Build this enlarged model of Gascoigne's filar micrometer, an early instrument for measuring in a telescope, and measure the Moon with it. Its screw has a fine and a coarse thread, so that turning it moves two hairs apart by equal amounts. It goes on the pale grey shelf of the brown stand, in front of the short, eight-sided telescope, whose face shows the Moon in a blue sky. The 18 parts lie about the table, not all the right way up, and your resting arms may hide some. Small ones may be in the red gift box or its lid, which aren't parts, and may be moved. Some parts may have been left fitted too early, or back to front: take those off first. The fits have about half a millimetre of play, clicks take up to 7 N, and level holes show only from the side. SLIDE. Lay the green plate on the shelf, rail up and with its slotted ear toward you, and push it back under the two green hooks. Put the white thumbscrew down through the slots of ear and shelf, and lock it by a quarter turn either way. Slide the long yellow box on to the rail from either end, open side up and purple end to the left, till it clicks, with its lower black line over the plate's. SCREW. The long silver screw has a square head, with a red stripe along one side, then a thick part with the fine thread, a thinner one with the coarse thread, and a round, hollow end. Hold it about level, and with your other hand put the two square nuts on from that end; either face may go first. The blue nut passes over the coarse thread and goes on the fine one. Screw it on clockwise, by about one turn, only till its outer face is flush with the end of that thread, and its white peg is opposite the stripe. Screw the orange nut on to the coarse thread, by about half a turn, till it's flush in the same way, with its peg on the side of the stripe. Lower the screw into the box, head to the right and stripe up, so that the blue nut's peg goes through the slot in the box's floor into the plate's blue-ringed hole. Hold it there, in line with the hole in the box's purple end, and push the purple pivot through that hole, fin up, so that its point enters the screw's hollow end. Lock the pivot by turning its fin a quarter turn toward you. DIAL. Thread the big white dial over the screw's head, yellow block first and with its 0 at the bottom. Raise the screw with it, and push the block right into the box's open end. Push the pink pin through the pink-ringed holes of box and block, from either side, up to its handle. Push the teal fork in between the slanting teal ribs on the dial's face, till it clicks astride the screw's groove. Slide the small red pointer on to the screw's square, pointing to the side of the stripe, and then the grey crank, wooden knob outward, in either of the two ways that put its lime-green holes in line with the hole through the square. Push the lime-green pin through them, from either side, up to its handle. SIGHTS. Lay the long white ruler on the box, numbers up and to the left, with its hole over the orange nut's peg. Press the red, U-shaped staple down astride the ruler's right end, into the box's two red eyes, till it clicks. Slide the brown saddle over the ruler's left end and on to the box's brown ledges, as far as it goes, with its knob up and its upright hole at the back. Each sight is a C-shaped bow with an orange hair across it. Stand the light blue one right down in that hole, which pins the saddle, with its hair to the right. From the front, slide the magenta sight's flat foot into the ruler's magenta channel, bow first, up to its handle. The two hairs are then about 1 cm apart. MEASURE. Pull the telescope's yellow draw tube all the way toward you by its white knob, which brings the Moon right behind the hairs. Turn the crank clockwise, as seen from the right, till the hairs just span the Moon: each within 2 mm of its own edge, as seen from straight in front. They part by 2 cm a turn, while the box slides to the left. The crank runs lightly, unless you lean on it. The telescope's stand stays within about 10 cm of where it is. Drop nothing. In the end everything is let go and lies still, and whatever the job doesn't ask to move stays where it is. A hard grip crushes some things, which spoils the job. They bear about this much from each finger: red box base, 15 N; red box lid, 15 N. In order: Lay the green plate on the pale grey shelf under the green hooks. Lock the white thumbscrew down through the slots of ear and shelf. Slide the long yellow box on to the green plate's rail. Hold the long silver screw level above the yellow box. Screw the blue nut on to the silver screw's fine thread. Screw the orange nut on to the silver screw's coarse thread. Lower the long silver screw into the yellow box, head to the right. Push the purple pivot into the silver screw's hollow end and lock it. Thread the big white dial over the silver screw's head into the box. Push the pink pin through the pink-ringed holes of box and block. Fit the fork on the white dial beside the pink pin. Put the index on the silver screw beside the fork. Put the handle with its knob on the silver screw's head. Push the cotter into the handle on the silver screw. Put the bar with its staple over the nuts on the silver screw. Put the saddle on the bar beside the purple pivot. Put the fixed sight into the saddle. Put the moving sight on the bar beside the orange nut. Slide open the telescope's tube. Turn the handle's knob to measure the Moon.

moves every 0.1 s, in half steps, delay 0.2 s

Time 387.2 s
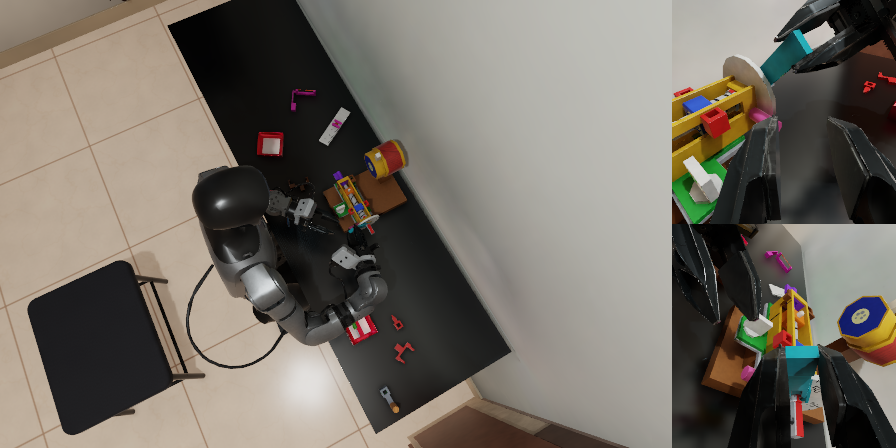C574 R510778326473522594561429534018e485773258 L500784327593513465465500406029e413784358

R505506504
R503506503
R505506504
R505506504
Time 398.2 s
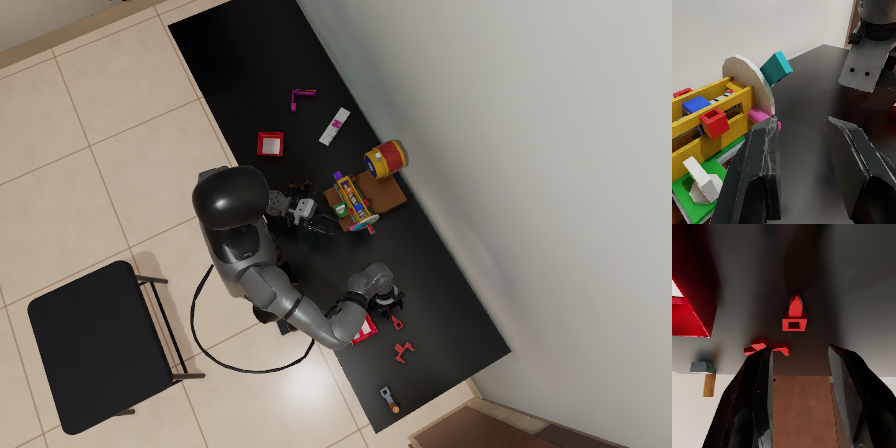C574 R540804269531583454583500555033e501749257 L500784327593513465465500406029e413784358

R510494490498504496500
R510492490498504493500
R511492493499502494500
R512492492499502494500
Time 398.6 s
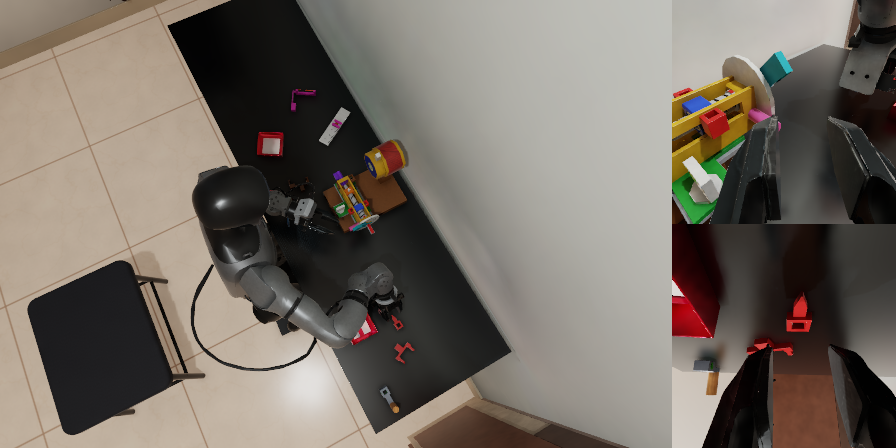C574 R539805268530583452584501554033e502748258 L500784327593513465465500406029e413784358

R511494493
R508494496
R505496497
R503498500
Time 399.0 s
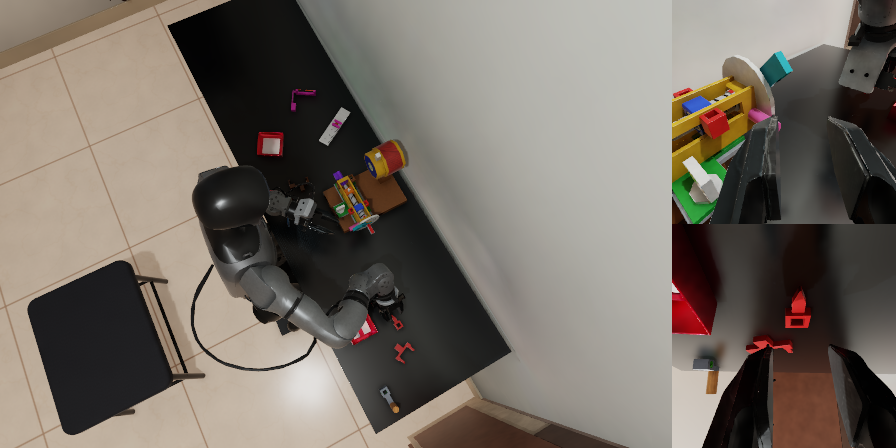C574 R540805268530582452584500554033e502748258 L500784327593513465465500406029e413784358

hold
hold
hold
hold
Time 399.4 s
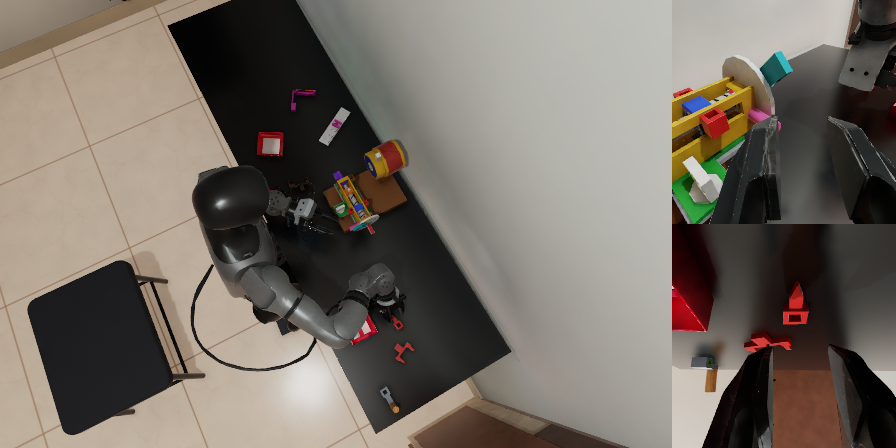C574 R541804268531582452584500554033e502748257 L500784327593513465465500406029e413784358

R501508496
R504516493
R504522493
R502524494
R501522496
R499520494
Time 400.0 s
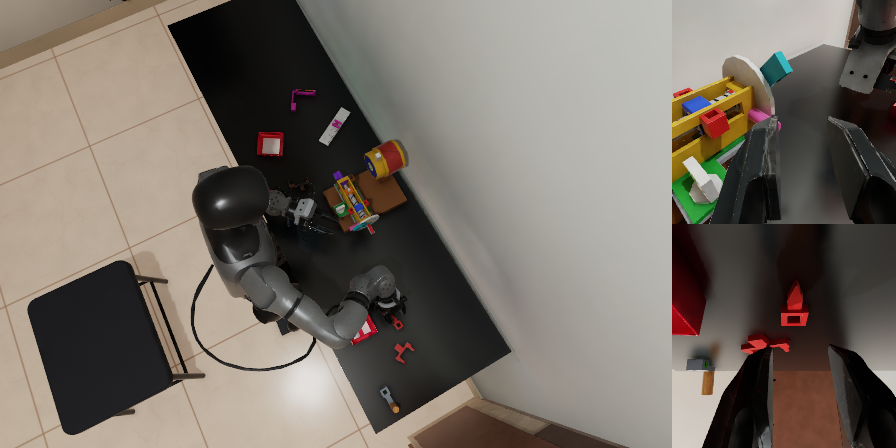C574 R542807266532581452584499554033e502749258 L500784327593513465465500406029e413784358

R498520496
R497518497e504500508
R497518497e505498509
R495516493
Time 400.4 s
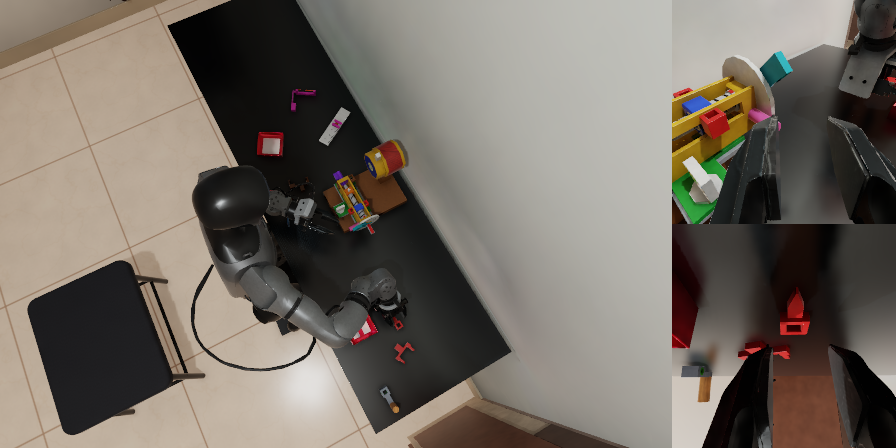C574 R543809265533581452584498554033e502750258 L500784327593513465465500406029e413784358

R496516492
R498514496
R497514497
R497516495
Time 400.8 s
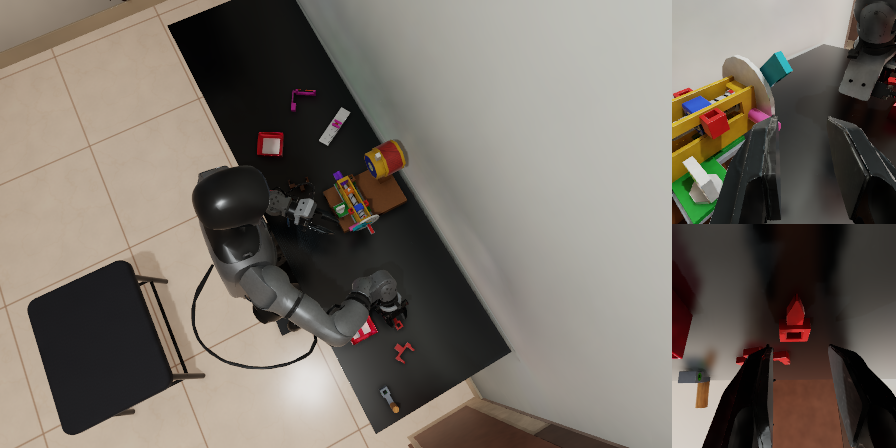C574 R543810264532581452584498554033e502750259 L500784327593513465465500406029e413784358

R495516496
R497516495
R497514495
R495516496
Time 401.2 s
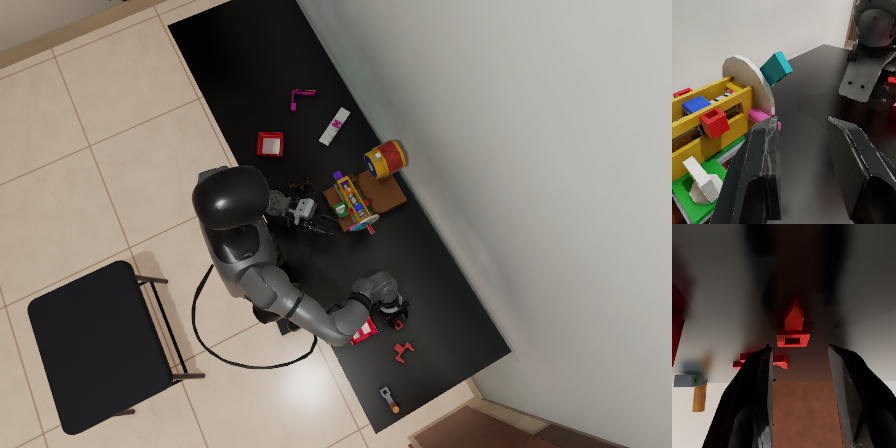C574 R544812264533581452584498554033e502750259 L500784327593513465465500406029e413784358

R495516496
R494514498
R494510498
R494508501
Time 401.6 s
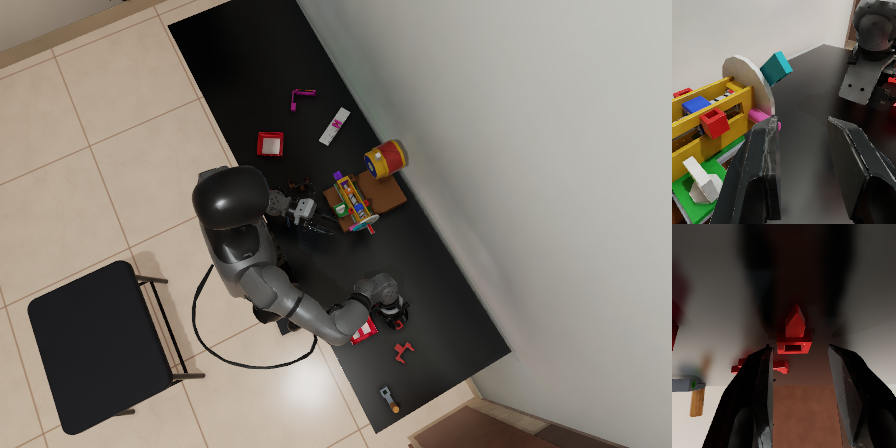C574 R545813263533581452584498554033e502751259 L500784327593513465465500406029e413784358

R494506501
R493506502
R493506502
R494504501
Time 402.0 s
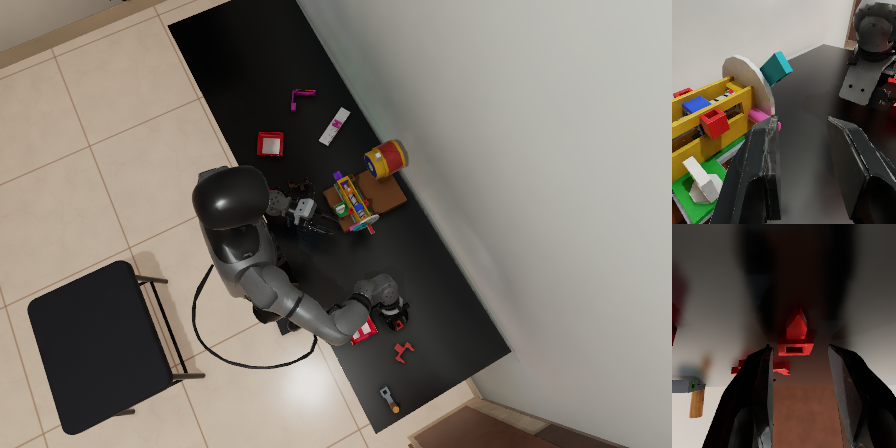C574 R545814263532581452584499554033e502751259 L500784327593513465465500406029e413784358

R496504499
hold
hold
hold
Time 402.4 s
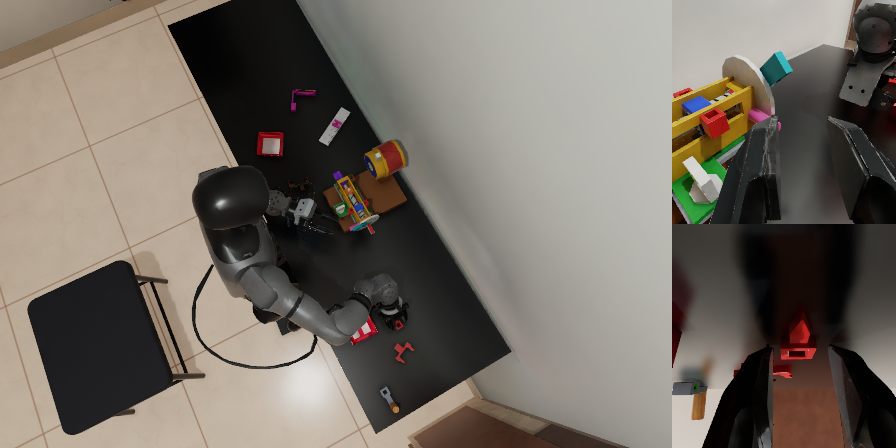C574 R544814263531582452584499554033e502751259 L500784327593513465465500406029e413784358

hold
R500500500500500500467
R500500500500500500467
R500500500500500500480
R500500500500500500481
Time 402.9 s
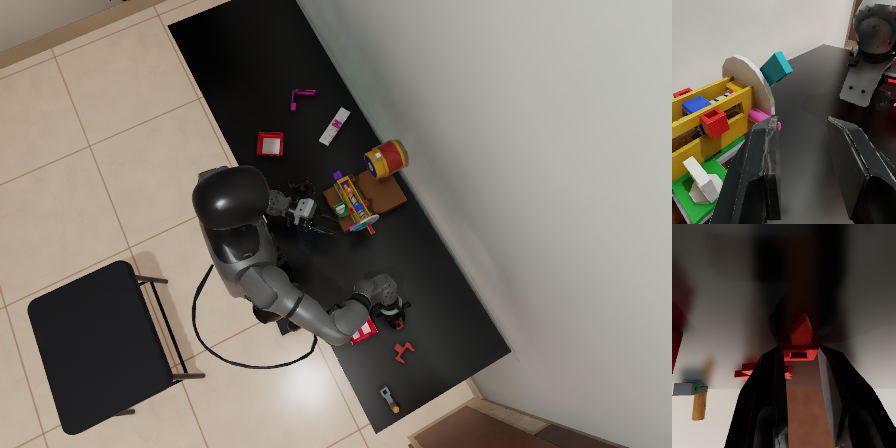C574 R544814263531582452584499554020e502751259 L500784327593513465465500406029e413784358

R500500500500500500481
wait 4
R500488500
R500476500
R500466500
R503460500
R504460501
R504470501
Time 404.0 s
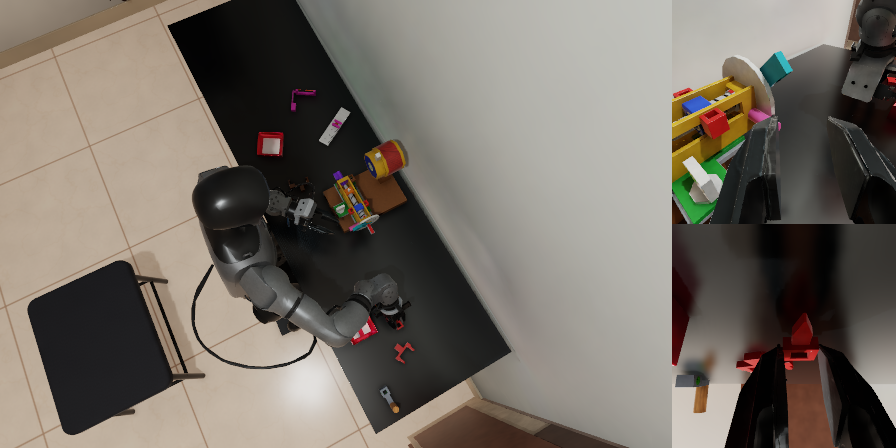C574 R544811263531582452584500554020e502749258 L500784327593513465465500406029e413784358

R502472507504500501490
R501470511507500504490
R500462516510500503490
R499468514510500503490
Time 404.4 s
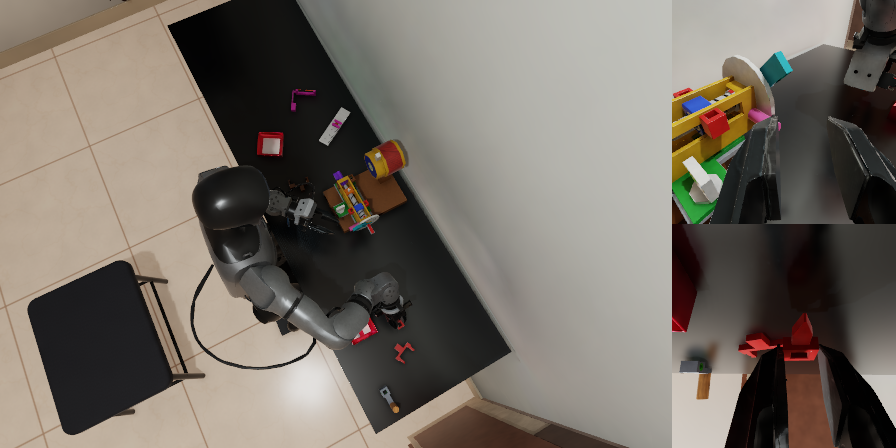C574 R544807263531583453584499554020e502746257 L500784327593513465465500406029e413784358

R496476520515500507490
R494484529520502511490
R494486536524502512490
R497488529519502508490
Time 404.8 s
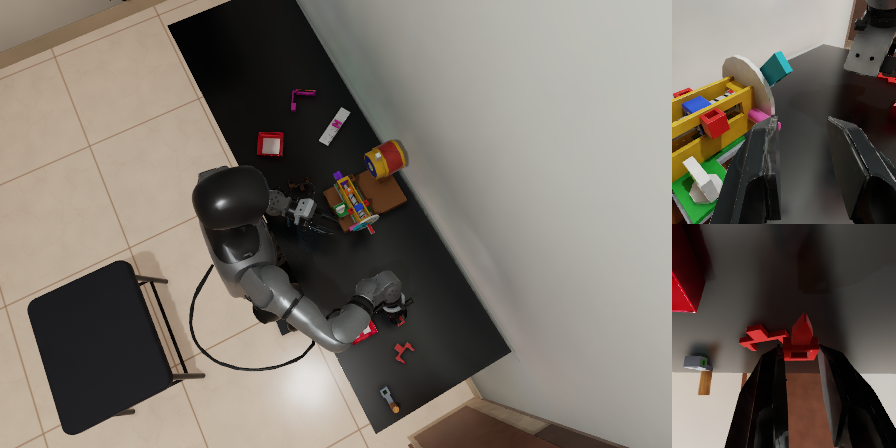C574 R543803266527587458584499554020e501743255 L500784327593513465465500406029e413784358

R498486527519500508490
R498486532521500509490
R497486536524502512490
R497486529521502509490e503482503
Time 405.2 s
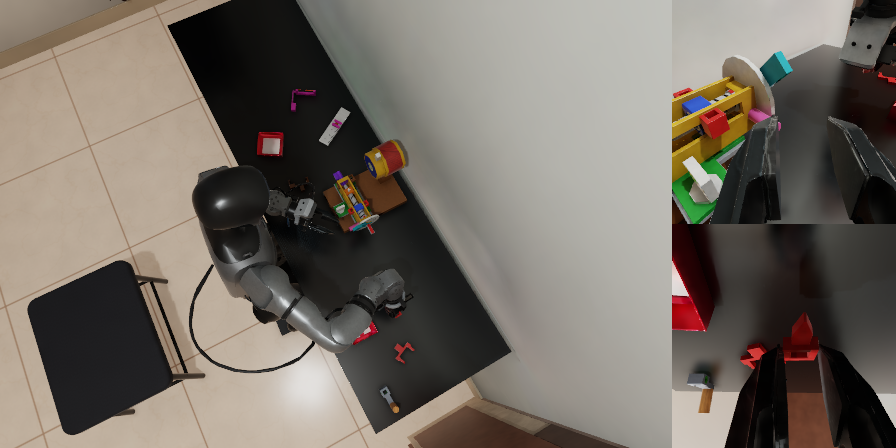C574 R541802271521593468585499553020e501742255 L500784327593513465465500406029e413784358

R499486530521502509490e502482501
R493490531522500511490
R491494534524502515490
R495490532522500511490
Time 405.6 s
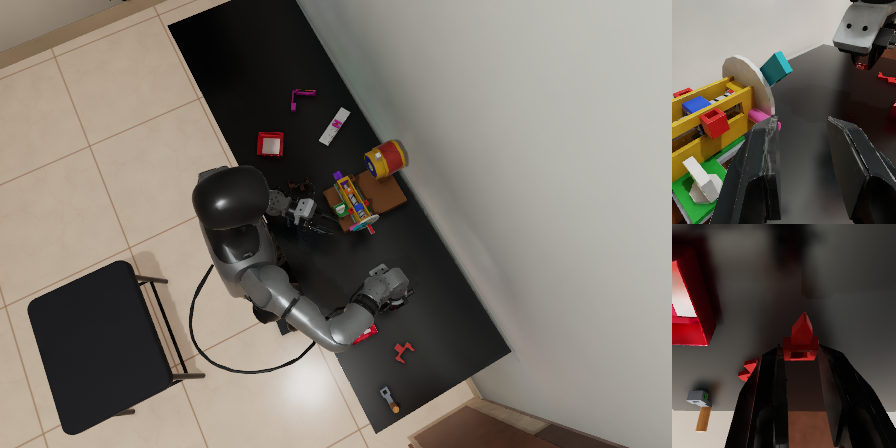C574 R540800276514597480585499552020e502740255 L500784327593513465465500406029e413784358

R497488529522502511490
R495488535524500512490
R494488536525502513490
R493490533522500511490
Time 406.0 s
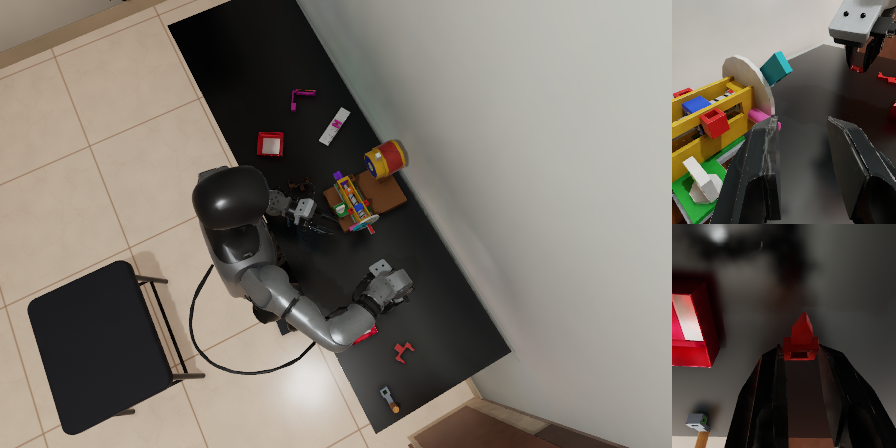C574 R538800281506599492586499552020e502739255 L500784327593513465465500406029e413784358

R492490535522500511490
R494488536524500512490
R493488541525500513490
R493488533522500511490
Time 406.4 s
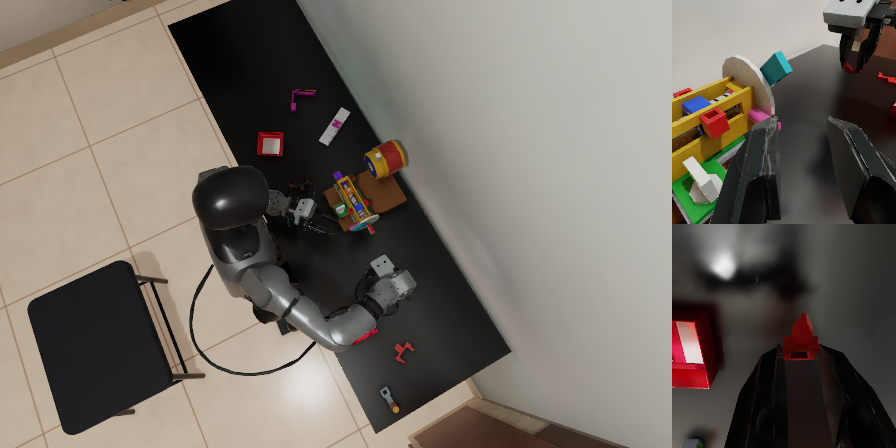C574 R537799286499600505586498551020e502740256 L500784327593513465465500406029e413784358

R492488535522500511490
R492486535524502512490
R493486541527502514490
R493486533522500511490
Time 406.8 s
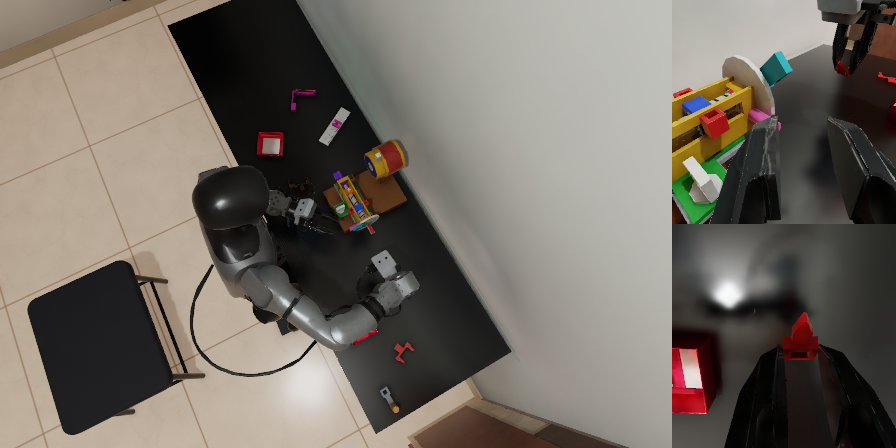C574 R536798291492598517586498550020e502741256 L500784327593513465465500406029e413784358

R494486536524500512490
R492486535524500512490
R493484541528500513490e505500509
R493484533522500511490e505498507
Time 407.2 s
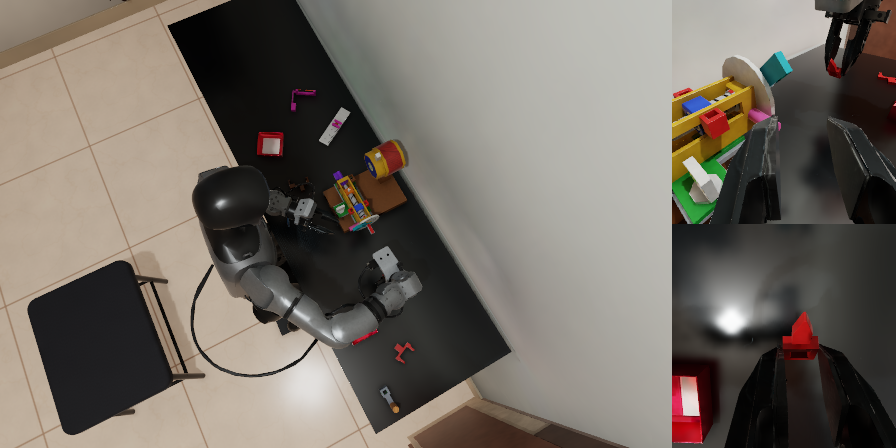C574 R534797296486595527587499550020e503742257 L500784327593513465465500406029e413784358

R493486533524500512490
R494486536524502512490
R493484541528502513490
R493484533522500511490
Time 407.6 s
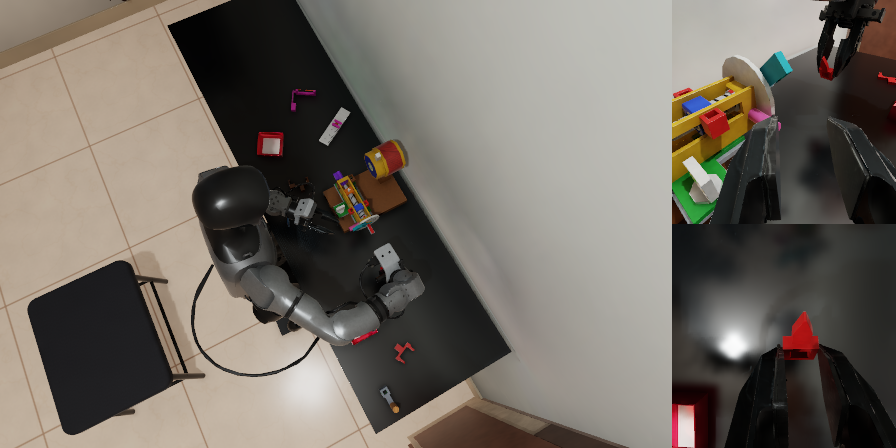C574 R533796301479590539587500549020e504743259 L500784327593513465465500406029e413784358

R493482533525500510490
R494482536527500511490
R493480541528500513490
R496482533522500511490
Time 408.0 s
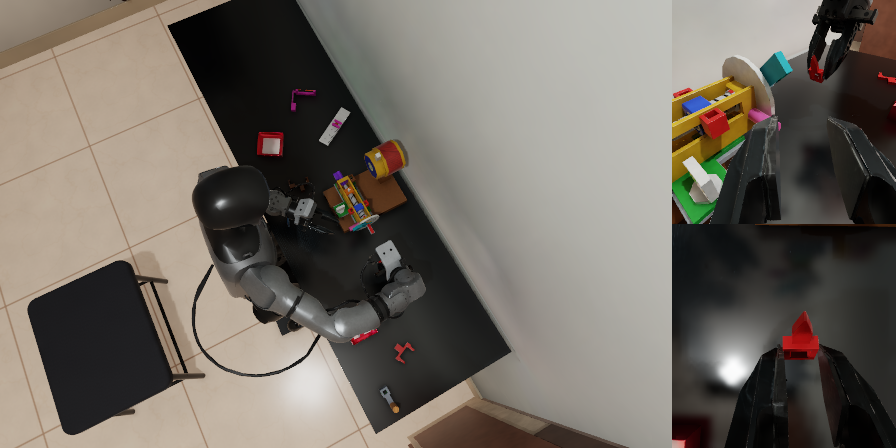C574 R531795306473583550588500548020e504746261 L500784327593513465465500406029e413784358

R496482530522502511490
R494484529522502511490
R494482529524500509490
R497482529522500508490e506502512
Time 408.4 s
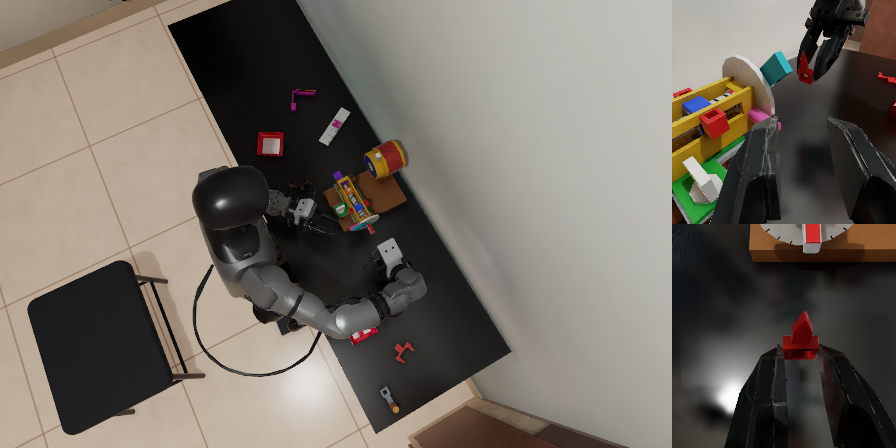C574 R530794311468574559588501547020e504748263 L500784327593513465465500406029e413784358

R497482526519500508490e506500512
R497486523515500507490
R494488523512500504490
R496486520509500502490
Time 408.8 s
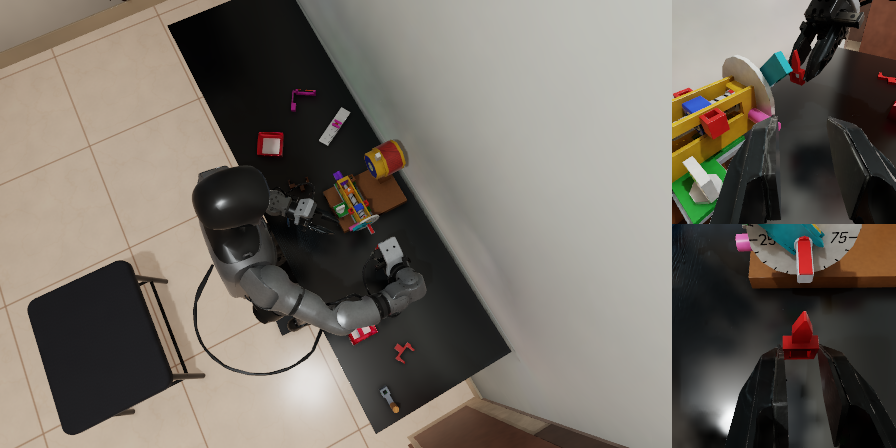C574 R529793315464566566588501547020e505750265 L500784327593513465465500406029e413784358

R496486520509500502490
R496488517509500502490
R495488519509500502490
R496488517507500501490
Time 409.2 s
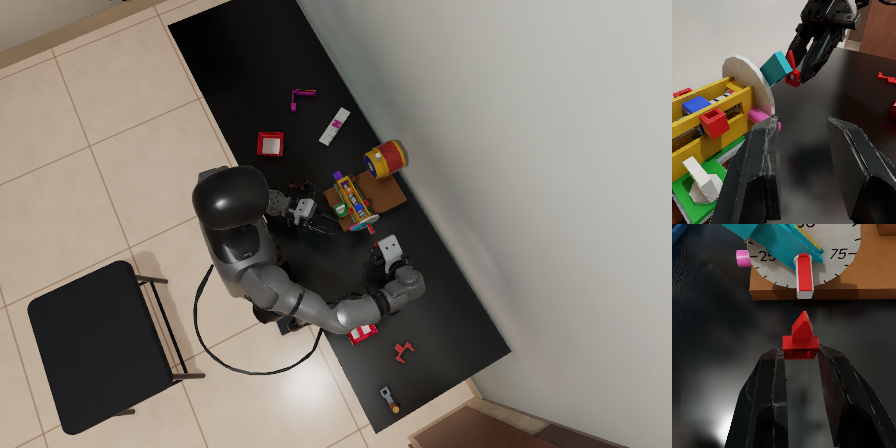C574 R528792317463563568588502547020e505750266 L500784327593513465465500406029e413784358

R496490517507500501490
R496490517509500502490
R496490517509500502490
R496488517509500502490
